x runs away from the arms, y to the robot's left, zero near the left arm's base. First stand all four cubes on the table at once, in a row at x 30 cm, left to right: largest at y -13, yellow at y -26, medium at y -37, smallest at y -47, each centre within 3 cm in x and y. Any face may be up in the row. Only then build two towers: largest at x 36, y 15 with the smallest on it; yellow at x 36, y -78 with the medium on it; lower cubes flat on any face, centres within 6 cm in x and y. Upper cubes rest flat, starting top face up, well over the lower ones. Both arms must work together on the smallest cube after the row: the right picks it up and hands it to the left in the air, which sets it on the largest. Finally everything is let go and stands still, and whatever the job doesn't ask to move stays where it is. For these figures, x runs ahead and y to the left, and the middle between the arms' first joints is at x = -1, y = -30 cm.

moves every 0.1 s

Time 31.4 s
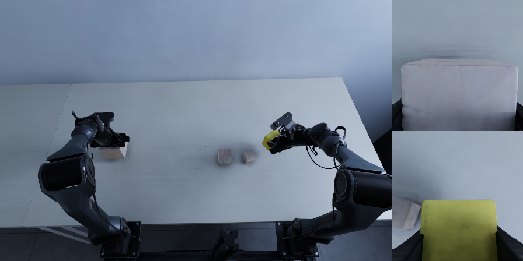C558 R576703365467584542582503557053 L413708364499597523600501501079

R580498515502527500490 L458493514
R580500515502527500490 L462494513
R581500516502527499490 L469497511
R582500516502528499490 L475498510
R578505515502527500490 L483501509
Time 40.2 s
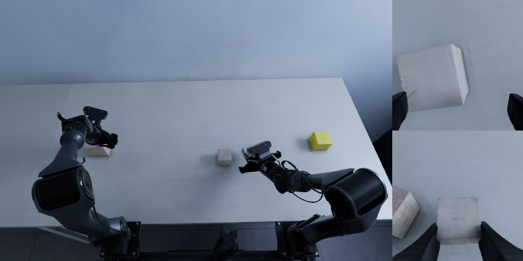C558 R550711354472563572593498538039 L406697363490594534596517480099

R483477502511486492490 L538493501515526518492
R480478503513485491490 L539492501516527517492
R478480504514484491490 L540492501517528516489
R476480504516482490490 L541491501518528514492
R475479505516482491490 L543491501518528513490
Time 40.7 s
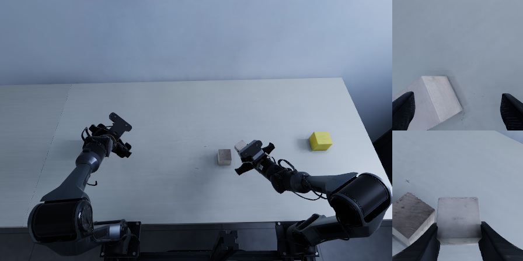C558 R542704356463554575580478556039 L424693362489579560574547452083

R475480505516482490490 L545491500518529511493
R475482505516482490490 L547490499519529509489
R475483504516481490490 L548489499519530508491
R474483503516481490490 L550489498519530506490
R474483503516481490490 L552488498518531504493
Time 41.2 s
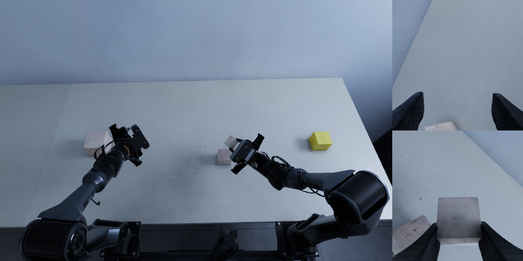C558 R532697358450545574559456567039 L441689362508561579545568443066

R475483503516482490490 L556488496517532501500
R475483503516482491490 L559488494516533500500
R475483503516482491490 L561488493515534498500
R475483503516482491490 L561489492513534497500
R476483504516482490490 L562492491511534495500
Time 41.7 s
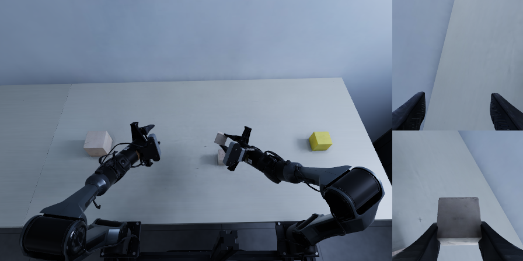C558 R521691359437538568534435568039 L463683360544542579519581445064

R477483504516482490490 L561493490509534494500
R478484504515483490490 L561491491508535492500
R478486503515483490490 L560490492507535491500
R481488503513485491490 L555493495505531492500
R483490503512486492490 L548496497503527493500
